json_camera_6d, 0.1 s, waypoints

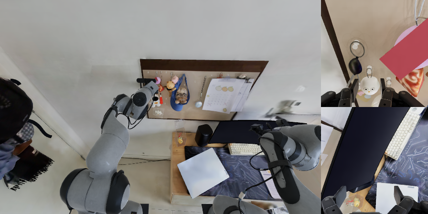R 582 189 787, 0 25 97, 42 88 -23, 89. L -80 -130 950, 6 -27 96, 100 5 -5, 44. Camera 1153, -2 -70 -71
{"right": {"position": [0.582, 0.189, 0.787], "rotation": [0.906, -0.411, 0.104, 0.424, 0.875, -0.232], "gripper": 0.089}, "left": {"position": [-0.080, -0.130, 0.950], "rotation": [0.030, -0.961, -0.276, 0.998, 0.046, -0.052], "gripper": 0.044}}

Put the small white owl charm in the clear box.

{"right": {"position": [0.582, 0.188, 0.787], "rotation": [0.906, -0.410, 0.106, 0.424, 0.873, -0.242], "gripper": 0.090}, "left": {"position": [-0.080, -0.130, 0.950], "rotation": [0.022, -0.961, -0.277, 0.997, 0.040, -0.061], "gripper": 0.005}}
